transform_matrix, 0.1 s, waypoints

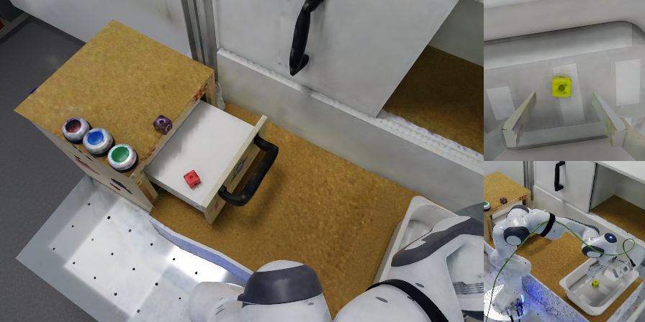R 331 -389 82, 4 10 -99, 99 -16 3, 79. Camera 6 -1 954, 37 23 -90, 52 -86 0
matrix: 0.154 0.987 0.042 0.331 0.982 -0.158 0.103 -0.389 0.108 0.026 -0.994 0.082; gripper: 0.079

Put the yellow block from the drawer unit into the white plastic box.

matrix: 0.181 0.982 0.044 0.326 0.975 -0.185 0.120 -0.388 0.126 0.021 -0.992 0.150
